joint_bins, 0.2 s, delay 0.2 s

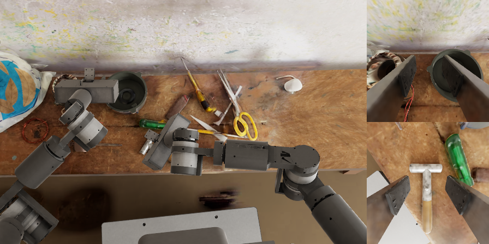R joints 156 -109 -2 58 59 -64 -153, 405 52 53, 21 28 -94, 81 -59 0, 55. L joints -122 -91 142 -85 5 78 -47, 605 213 130, 64 -5 -77, -9 -100 -1, 38. Camera 76 0 1195, 33 -3 -94, -10 -100 0

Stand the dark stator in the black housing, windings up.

130 128 129 130 129 125 129 189 128 128 128 128 128 128 128 113
